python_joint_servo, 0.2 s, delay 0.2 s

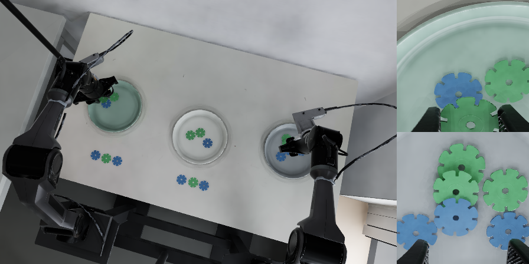R joints 0 118 -88 1 65 -30, 407 -287 72, 0 1 -100, 50 -87 -1, 43. L joints 8 114 -83 -4 60 -34, 386 349 54, -1 -1 -100, 72 -70 0, 32. Camera 224 -37 986, 15 6 -99, 29 -96 -1
right.servo_j([-0.006, 2.059, -1.535, 0.012, 1.131, -0.517])
right.gripper.move(0.043)
left.servo_j([0.138, 1.983, -1.445, -0.078, 1.046, -0.600])
left.gripper.move(0.032)

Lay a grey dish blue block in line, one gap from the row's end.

right.servo_j([-0.008, 2.053, -1.519, 0.018, 1.113, -0.395])
left.servo_j([0.123, 1.945, -1.382, -0.077, 1.019, -0.632])
left.gripper.move(0.025)
